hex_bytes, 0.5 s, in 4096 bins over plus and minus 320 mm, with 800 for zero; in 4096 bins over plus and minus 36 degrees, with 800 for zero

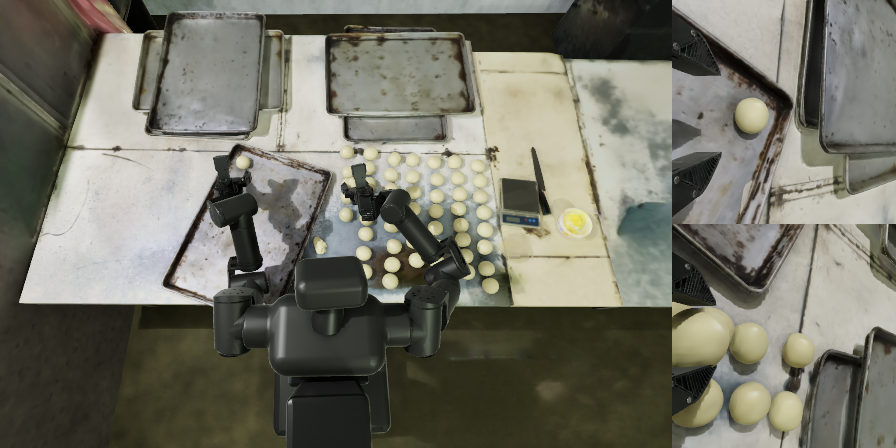R 87 1194 579, -16 73 67, 97 0 24, 54. L -365 1164 601, -8 68 72, 99 0 11, 72. Camera 1274, 1 95 33, 100 -1 0

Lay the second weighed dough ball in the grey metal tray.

8DE4FB932B1E7E14B684B800800800800800800548
